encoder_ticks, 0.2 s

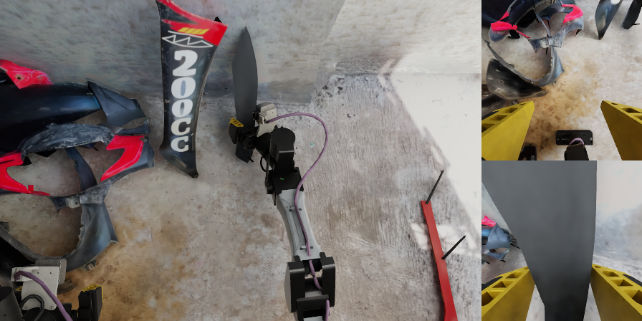R joints 7 152 122 10 -24 9, 695 -79 105, 81 51 -30, 43 -86 -29, 67. L joints 13 76 96 -84 7 12, 270 272 311, 46 -1 -89, -1 -100 0, 94. Camera 342 -23 1026, 24 -5 -97, -1 -100 5
2122,3776,3437,2165,1774,2154,67,2191,2910,3145,1098,2122,2183,94

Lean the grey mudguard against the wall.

2116,3778,3436,2166,1766,2153,27,2187,2913,3146,1097,2118,2178,94
